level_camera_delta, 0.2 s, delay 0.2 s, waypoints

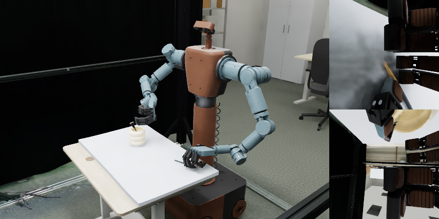R -173 732 1808, -98 21 -4, 3 31 95, 43, tips -74 -72 109, -80 -123 116, -58 -138 114, -14 -81 61, 5 -92 53. L 141 881 1490, -15 97 -19, -67 -24 -70, 7, tips -70 86 96, -68 104 102, -43 106 96, -12 82 59, 8 92 53. Camera 884, 0 34 94, 100 0 0

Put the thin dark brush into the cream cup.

R486454565500499497507t500500500i499498501m499497500r500500501l500500499 L499484500500499499499t500499501i500501500r500500500l500500500
